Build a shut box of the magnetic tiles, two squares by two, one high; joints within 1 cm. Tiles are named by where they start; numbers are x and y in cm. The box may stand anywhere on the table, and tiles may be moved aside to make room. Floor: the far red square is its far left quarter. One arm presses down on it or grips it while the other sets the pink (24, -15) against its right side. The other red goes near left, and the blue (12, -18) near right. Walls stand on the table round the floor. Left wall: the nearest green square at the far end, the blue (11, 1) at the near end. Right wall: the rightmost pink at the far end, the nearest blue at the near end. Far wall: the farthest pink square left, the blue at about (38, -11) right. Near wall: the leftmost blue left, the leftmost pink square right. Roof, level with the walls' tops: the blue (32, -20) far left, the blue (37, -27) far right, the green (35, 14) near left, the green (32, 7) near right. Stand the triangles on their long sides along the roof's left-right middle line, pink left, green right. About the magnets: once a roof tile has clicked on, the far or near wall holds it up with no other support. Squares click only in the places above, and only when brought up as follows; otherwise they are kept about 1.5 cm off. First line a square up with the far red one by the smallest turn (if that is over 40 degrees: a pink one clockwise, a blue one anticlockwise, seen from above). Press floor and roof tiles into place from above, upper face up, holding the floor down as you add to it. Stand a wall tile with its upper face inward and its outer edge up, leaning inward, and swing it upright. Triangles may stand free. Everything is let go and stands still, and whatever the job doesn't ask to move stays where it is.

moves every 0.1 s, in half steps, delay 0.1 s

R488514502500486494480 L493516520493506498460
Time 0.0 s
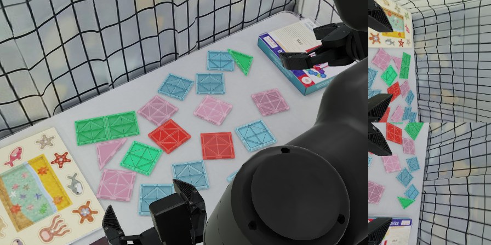C550 R553660436445556561574499567108e649646355 L477664351460529587591498542108e540611228

R477526502502470489480 L485532540484514498460
R477528507503468486483e549458582 L481532557483518500460e397566501
R481526505501472487492 L483530562483518500460e387570511
R482522505500476489500 L490530557485518499460
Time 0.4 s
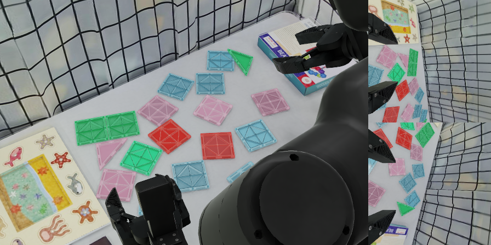C550 R550664436439559553562495578089e654641363 L475671357467538586593499536073e531618228

R481520507503476490500 L500526560485518499464
R481522505503474490500 L513532561482518498476
R482522505502476489500 L516524563484518498489
R482522505502478489500 L524522562484518498500
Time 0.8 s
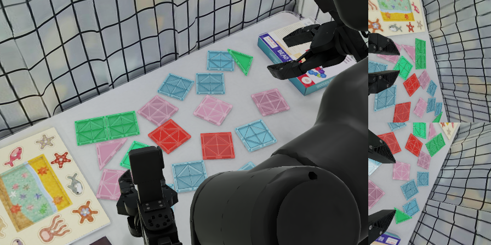C550 R546669437435563541547491588088e658635375 L476679368479551583597502523032e514631235

R479520506503476490500 L530526561484518498500
R481520505501476491500 L530524557484518498500
R482520505500476489500 L532524556482514498500
R481522507502474489500 L536524559482510498500
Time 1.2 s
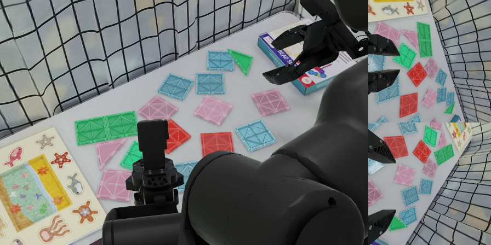C550 R542674437433569529528488595088e658628388 L482687379491564577599502510029e502645251

R481520507503476490500 L537522558483510496500
R483520506503478490500 L537524558481502496500
R481520505503476490500 L536526559478494498500
R481518507503476490500 L541522557479494495500
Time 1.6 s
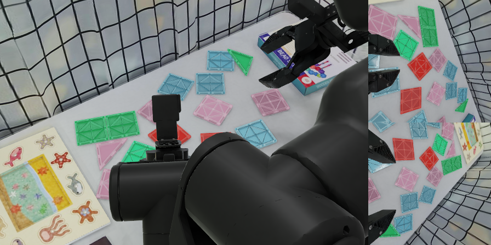C550 R538678437434573519513486598088e657623396 L487693388494573568600501507029e498653270

R479520508502474489500 L537522558480494497500
R477522507502472489500 L534530555475492497500
R479518508503478490500 L524528546476492499500e459492604
R479520508503476490500 L520534541480492497500e478492588
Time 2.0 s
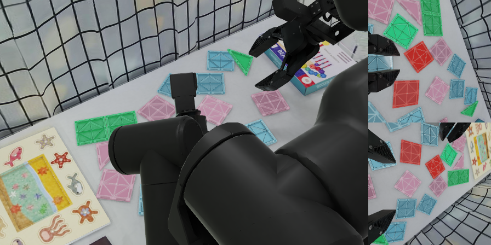C550 R534683438438578506491484598088e650620405 L496699398493583555599500512029e498657292

R472526506502468489500 L513540534481494496500e491492566
R471530507501464487500 L508528514489498498500
R469530508501464487500 L502508506
R469530510503464486500
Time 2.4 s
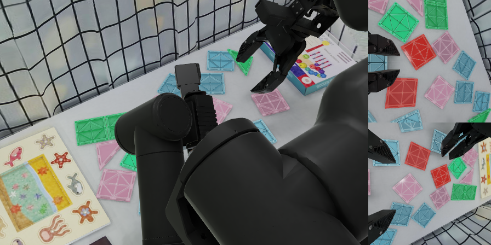C550 R531688438444583495470486594088e644620410 L498704403493588546599500515029e496656303

R469530510503464486500 Le465492492
R469528508501466487500 Le456488491
R469528510501466487500 L492504497
R469530510503464486500
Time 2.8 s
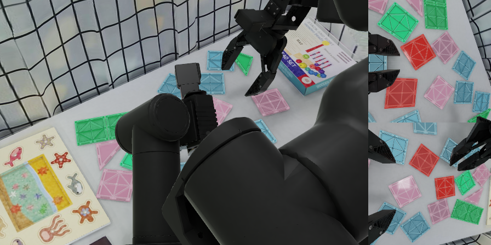C550 R525694439456588482445489583088e632621416 L498704403493588546599500516029e491655303

R469530510503464486500
R479516506501480491500 Le454484492
R482514509502484493500 Le445480491
R486520508503478490500 L495504498
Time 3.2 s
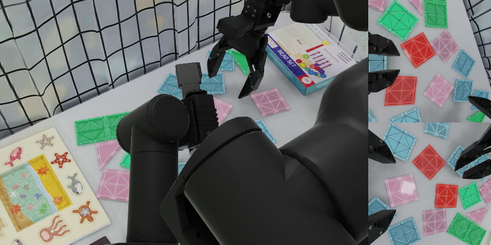C550 R520700440468591474428494569088e618622419 L499704403494588547599499516029e488654302

R482520505501478491500
R489510504500488496500 Le464484495
R493510505501492497500 Le455480494
R497512503501492497500 L493502498
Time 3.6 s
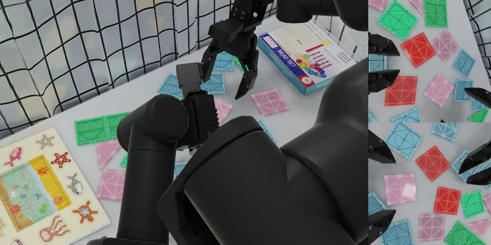C550 R518703441477593471419498558088e609622420 L499704403493588547599499515029e484652302

R496514501500492496500
R496514501502492495500
R496512501501490497500
R496510501501492497500 Le477488496
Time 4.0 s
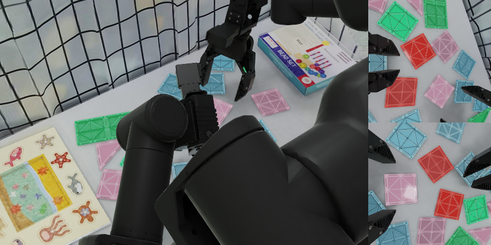C550 R517706441481594470415499553088e605622420 L499704403493588546599500515029e481651302

R500506504 Le480490497
hold
hold
hold
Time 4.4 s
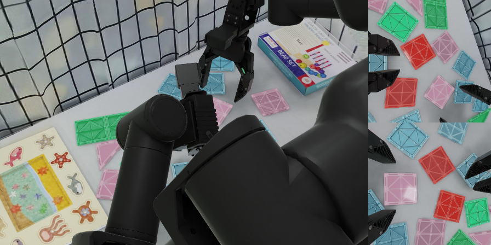C550 R517707441482594470414500552088e603622420 L498704403493588546599500515029e479650302

L501516497
L499530496
L498526494
L500524496
L499522498
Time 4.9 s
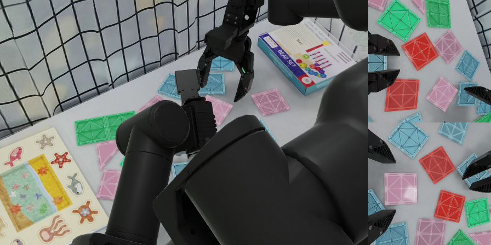C550 R517707441482594471414500551088e603622420 L498708403493588546599500515029e478650301

L500524496
L499520496
L500516496
L499514498
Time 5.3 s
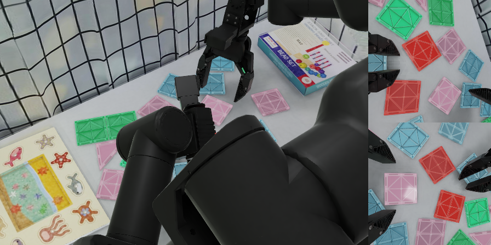C550 R517707441482594471414500551088e603622420 L498712403493588546599500515029e478650300

L501516497
L499516498
L501510497
L499504498
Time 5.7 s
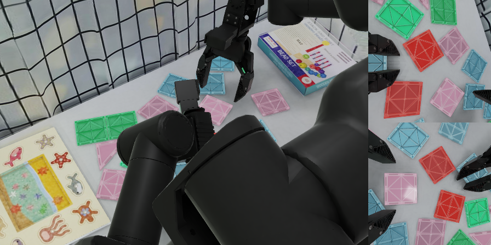C550 R517707441482594471414500551088e603622420 L498715403493588546599500515029e478650300

hold
hold
L500504500
L500506500
L500504500
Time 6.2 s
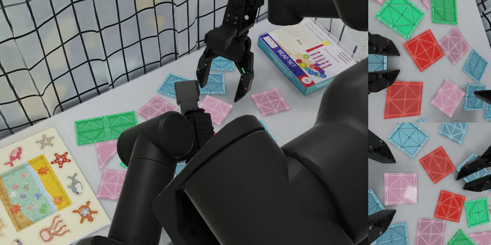C550 R517707441482594471414500551088e603622420 L498715403493588546599500516029e478650300

L499504498
L501504497
L501504497
L501504497
L499504498
L499504498
L501504497
R499516498 L500502496
R497532499 L500498496
R499544496 L508498482
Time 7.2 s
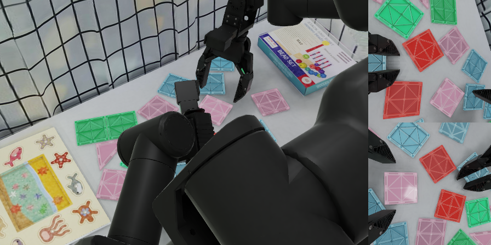C550 R517709442482594471414500551088e602622420 L498715403493588547599500516029e478650299

R502550493 L514498469
R502542493 L521500460
R502532495 L523500455
R501518497 L516500470
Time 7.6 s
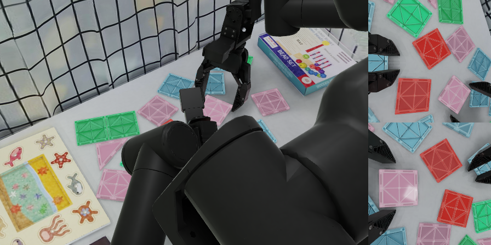C550 R516716441482594471414500551088e598625418 L501715397493588546599500515029e479650295

R503510497 L513500473
R503504497 L513500472
R503504497 L516500470
R501504497 L510500481
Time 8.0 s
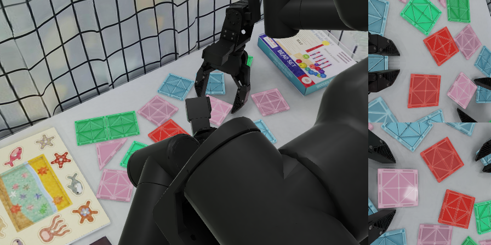C550 R516718441482594471414500551088e597625417 L503715392493588546599500515029e479650290

R501504497500498500478 L509500486
R502502499500498500478 L507500484
R502500499500500500482 L509500484
R502502499500500500492 L508500486
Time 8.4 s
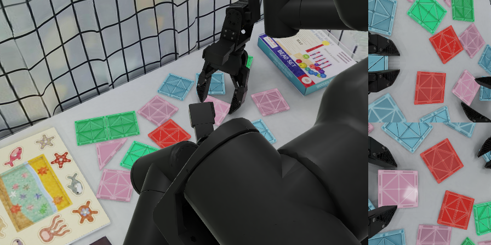C550 R516717441483594471414500550074e597625417 L505715388493588546599500516029e480650287

R504502499499500498492 L508500486
R504502499499500498492 L505500496
L501500504
L500500506
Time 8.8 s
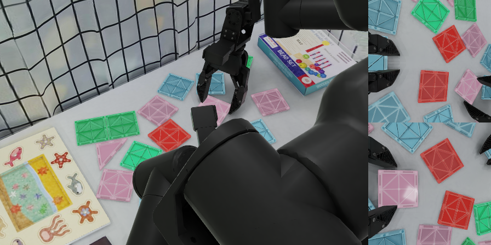C550 R516717441483594471414500551074e597625417 L506715386493588546599500516029e480650285

hold
hold
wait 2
R499480498500504500490 L497484514504500500500
R499460498502508499490 L493468531506500500500
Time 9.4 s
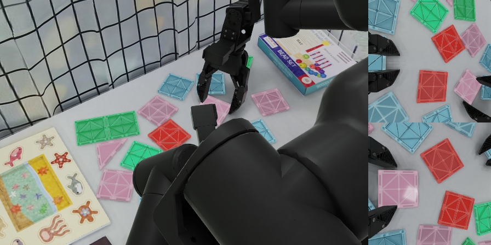C550 R517717441483594471414501551074e598625418 L506715387493588546599500516029e480650286

R481452490504514499490 L479464551515504501500
R464454479506520498490 L462468564522504502500
R464464473506518498490 L461478549519504504500
R464480473506516498490 L463484549518506502471
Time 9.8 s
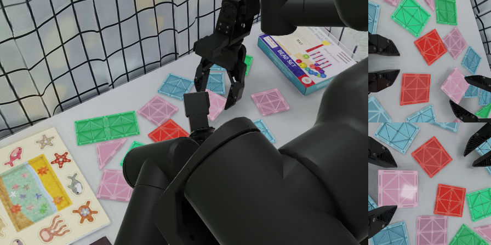C550 R513709439483595476421501561074e601624418 L501710396494583555599499513029e476649288

R460492473506518498490 L455490556520506503471
R455494468504516499490 L453492550519504504479
R470506477504512499490 L459496548519504504500
R482516488502508499490 L460496546516504502500
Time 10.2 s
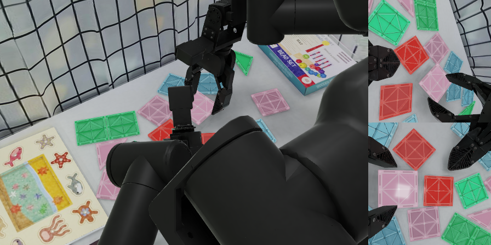C550 R507708434482597482429500571074e597626417 L493708407495575566600499509000e472646288

R492522490501506497490 L463498538513504501500
R496516495 L474496527510502503500
R497506497 L482506520510502503500e506504498
L488508520509502501500e507506497
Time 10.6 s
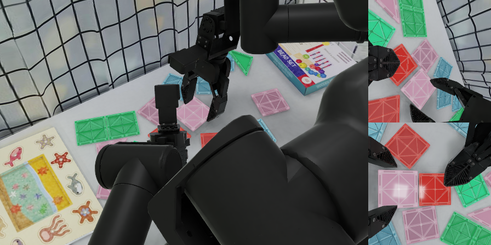C550 R505711433483597483432501573074e595628415 L487709413496569572600500506000e470645289

L488512513506500500500
L491506514506502500500
L494506511506502500500
L495506508
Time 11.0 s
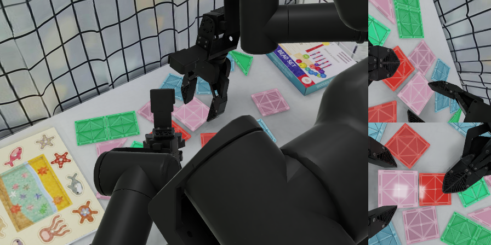C550 R505711433483597483432501573074e595628415 L485711416497566575600500505000e471645289

L500510504
L503512503
L503510503
L503504501
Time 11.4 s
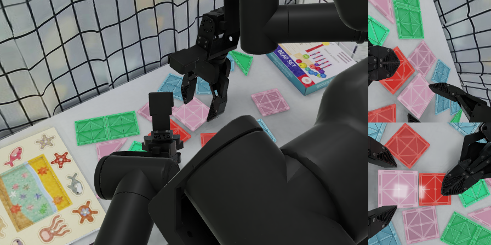C550 R505711433483597483432501573074e595628415 L484713417496565576600500505000e471646289

L503504497
L503504497
L503504497
L503504497
L503504497
L503504497
L503502497
L501502497
R501510502 L501502497
R501520504500498500490
R504522499
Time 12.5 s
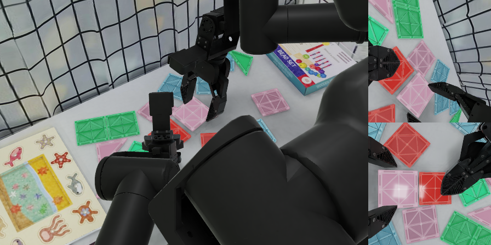C550 R505712433482597483432500573074e594628415 L484713417496564577600500505000e472646289

R504518494
R500512489498500501490
R498508488497500503490
R497508493
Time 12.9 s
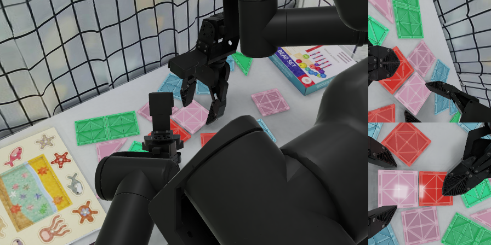C550 R504715433482597483431500573074e594629414 L484713417496564577600500505000e471646289

R497506499494500502490
R496506501495500504490
R497506503495500504490
R503506497493500505490
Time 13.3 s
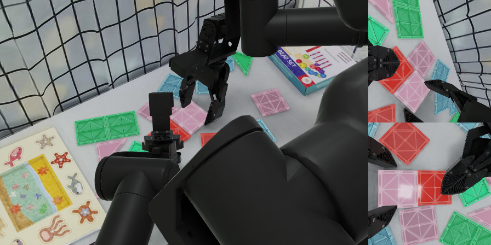C550 R503715433479596480431500572074e594629414 L484713417496564577600500505000e471646289

R508506493493500505490
R507508495495500504490
R502508499495500504490
R503508501
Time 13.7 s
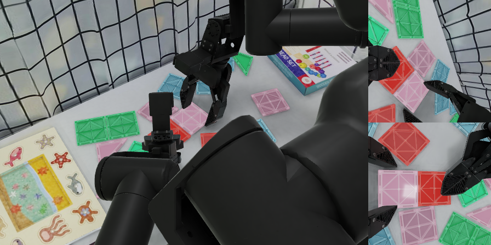C550 R504716433476594477431500572074e596630414 L484713417496564577600500505000e471646289

R504508499
R504506499
R504506499
R504506499
R504506499
R504504499
R504504499
R504504499
R502504499
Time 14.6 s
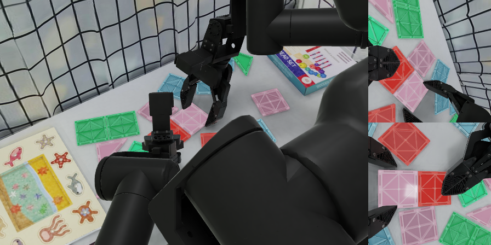C550 R504717433475594476431500572074e596630414 L484713417497564577600500505000e471646289

hold
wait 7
R502502499500500500514
R502502499500500500511
R500500500500500500508
